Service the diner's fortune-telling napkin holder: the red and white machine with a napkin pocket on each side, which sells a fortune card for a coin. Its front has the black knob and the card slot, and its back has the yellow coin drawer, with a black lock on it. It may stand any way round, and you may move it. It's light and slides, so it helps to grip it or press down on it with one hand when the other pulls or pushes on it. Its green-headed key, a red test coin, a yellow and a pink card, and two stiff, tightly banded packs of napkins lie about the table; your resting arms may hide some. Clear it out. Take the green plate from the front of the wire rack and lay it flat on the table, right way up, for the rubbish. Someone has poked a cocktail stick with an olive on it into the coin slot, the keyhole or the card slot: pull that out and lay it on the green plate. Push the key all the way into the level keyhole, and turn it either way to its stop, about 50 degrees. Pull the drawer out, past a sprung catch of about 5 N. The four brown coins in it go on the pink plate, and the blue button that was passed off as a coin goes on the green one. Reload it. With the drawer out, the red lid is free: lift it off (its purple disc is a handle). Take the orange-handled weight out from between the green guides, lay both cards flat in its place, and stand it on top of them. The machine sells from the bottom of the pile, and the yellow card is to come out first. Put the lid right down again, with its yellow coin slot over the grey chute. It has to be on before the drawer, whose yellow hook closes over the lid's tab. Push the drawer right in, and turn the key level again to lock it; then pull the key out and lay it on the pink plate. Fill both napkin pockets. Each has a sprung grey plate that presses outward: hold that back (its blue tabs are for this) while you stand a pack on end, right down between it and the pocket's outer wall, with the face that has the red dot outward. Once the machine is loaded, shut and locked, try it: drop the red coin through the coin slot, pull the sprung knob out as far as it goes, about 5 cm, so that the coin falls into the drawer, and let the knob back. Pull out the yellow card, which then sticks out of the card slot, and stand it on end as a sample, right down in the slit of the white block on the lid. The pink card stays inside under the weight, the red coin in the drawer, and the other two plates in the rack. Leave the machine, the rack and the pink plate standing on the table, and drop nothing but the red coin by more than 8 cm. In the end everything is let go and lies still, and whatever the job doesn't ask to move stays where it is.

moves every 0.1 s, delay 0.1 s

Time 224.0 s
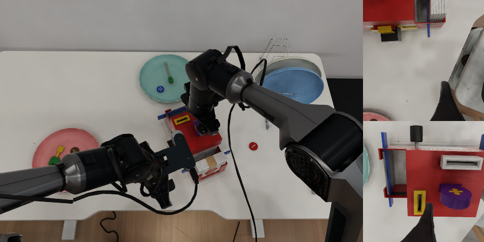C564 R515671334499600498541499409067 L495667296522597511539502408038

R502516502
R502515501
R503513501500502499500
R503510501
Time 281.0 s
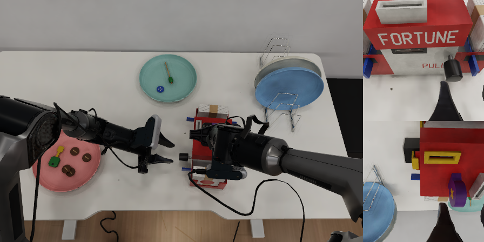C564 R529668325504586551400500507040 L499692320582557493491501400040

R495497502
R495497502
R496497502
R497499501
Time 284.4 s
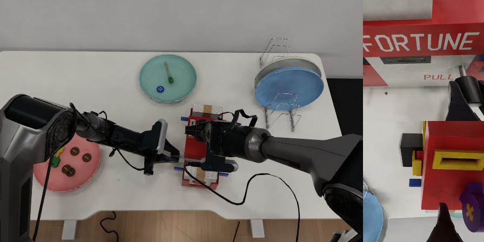C564 R526678332501587550400497506040 L502699320582557491488501401022

R506501501 L476500502
R506501501 L480500501
R506501501 L481500501
R505501500 L480500501
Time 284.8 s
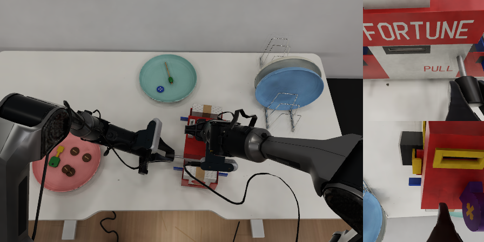C564 R526678332500586551400497506040 L499699320582557490488501401022

R505501500 L479500501499497501490
R505501500 L481500501499497501490
R505501500500501498461 L484500501
R504501500500501498460 L486500501
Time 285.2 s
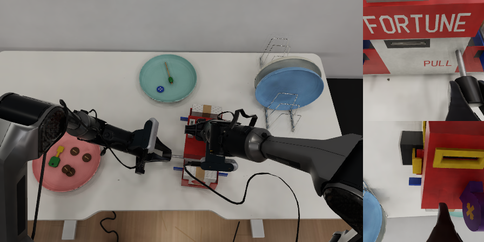C564 R525678332499586551400496506033 L497699321582557491488501401022

R509502499500502497475 L487500500
R513503498499502495486 L487500500
R513503498499501495486 L489500502
R512503498499500494487 L493500501
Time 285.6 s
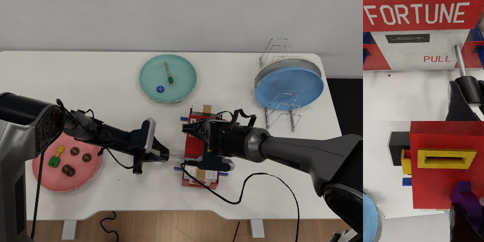C564 R524678332497586551401493507014 L495699321582557491489501401022

R512504498499500494490 L495500501
R512505498499500494490 L497500501
R512505498499500494490 L498500501
R512505498499500495490
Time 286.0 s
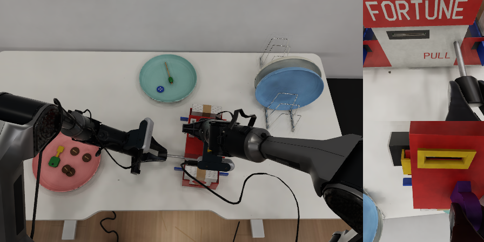C564 R524678333497586552401493507014 L494699321582557492490501401022

R512505498499500495490
R512505498499500494490
R512505498499500494490
R512505498499500494490
R512505498499500494490
R512505498499500494490
R512505498499500495490 L497500501
R512505498499500495490 L494500501
R512505498499500494490 L495500501
R512505498499500494490 L496501500
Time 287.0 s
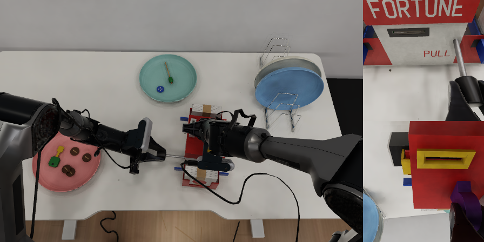C564 R524678333498586552401493508014 L493699321582557492490501401022

R512505498499500494490 L498501500
R512505498499500494490
R512505498499500494490
R512505498499500494490
R511505498499500494490
R512505498499500494490
R512505498499500494490
R512505498499500494490
R512505498499500494490
R512505498499500494490 L497500500
R512505498499500494490 L494500500
R512505498499500494490 L495500501
R512505498499500494490 L497500501
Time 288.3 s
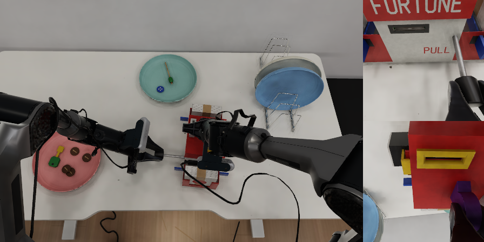C564 R524678333498586552401493508014 L491699321582557492490501401022

R512505498499500494490
R512505498499499494490
R512505498499500494490
R511505498499500494490
R512505498499499494490
R512505498499499494490
R512505498499499494490
R512505498499500494490
R512505498499499494490
R512505498499499494490 L512500498
R511505498499499494490 L522500497
R512505498499499494490 L525500496
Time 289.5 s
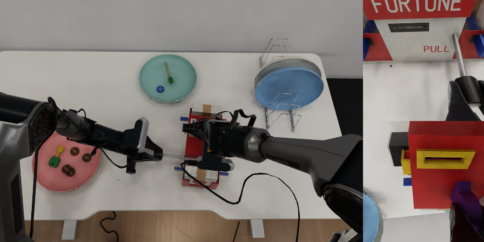C564 R524678333498585552401493508014 L491699321582557492490501400022

R511505498499499494490 L526500497
R511505498499499495490 L524500497
R511505498499499495490 L523500497
R511505498499499495490 L520500498
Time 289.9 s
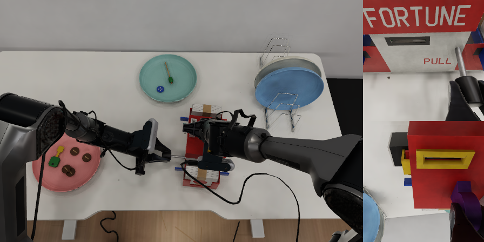C564 R524678333498585552401493508014 L497698320581558493491501400022

R510505498498499495490 L518500498
R510505498498499495490 L515501498
R510505498499499495490 L515501498
R510505498499499495490 L515501498
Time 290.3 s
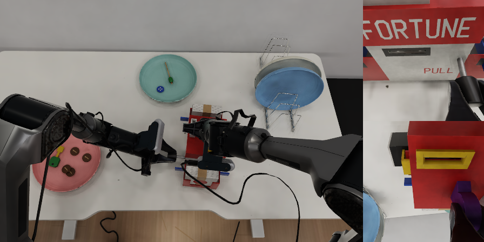C564 R524678333498585552401493508014 L501698320581558493491501400022

R510505498499499495490 L515500498
R510505498499499495490 L513501499
R510505498499499495490 L510501499
R510505498499499495490 L508501499
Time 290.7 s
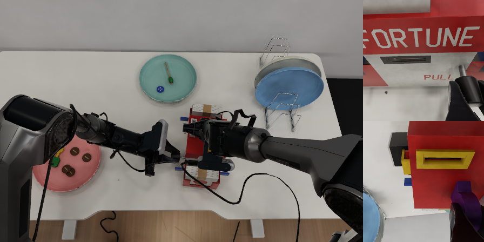C564 R524678333498585552401493508014 L503698320581558493491501400022

R510505498498499495490 L508501498500501499519
R510505498498499495490 L507501498500501499519
R510505498499499495490 L507500498501502499513
R509505498499500496490 L507498499502502499500
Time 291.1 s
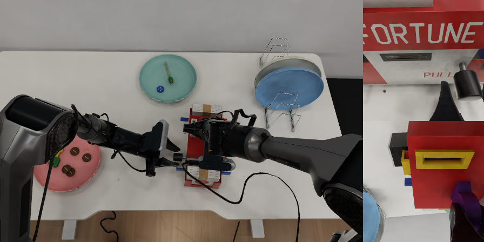C564 R525678333498586552400494507014 L503699320581558493492499400040

R509504497499500496490 L507497500502502498500
R508504497499500496490 L506498499502502499500
R508504497499500496490 L503498499
R508504497499500496490 L502498498
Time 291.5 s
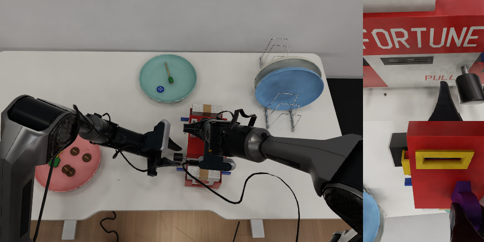C564 R525678333499585552400494507014 L505699320581558493491499400040

R508504497499500496490 L501498499
R508504497499500496490
R508504497499500496490
R508505497499500496490
